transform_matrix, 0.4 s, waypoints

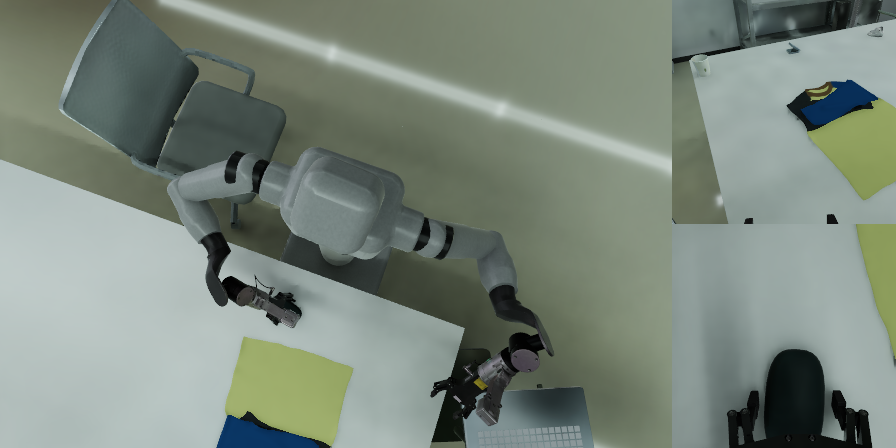R 302 -74 24, 7 50 -87, 99 -14 1, 70. L 361 426 268, 75 -35 -56, -40 -92 3, 71. Camera 198 63 1367, -16 -6 -99, -34 94 0
right matrix: 0.117 0.990 0.073 0.302 0.858 -0.138 0.496 -0.074 0.501 0.005 -0.865 0.024; gripper: 0.070
left matrix: 0.526 -0.402 0.749 0.361 -0.207 -0.915 -0.346 0.426 0.825 0.027 -0.564 0.268; gripper: 0.071

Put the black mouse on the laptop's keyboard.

right matrix: 0.061 0.970 0.234 0.298 0.752 -0.199 0.628 -0.164 0.656 0.138 -0.742 0.140
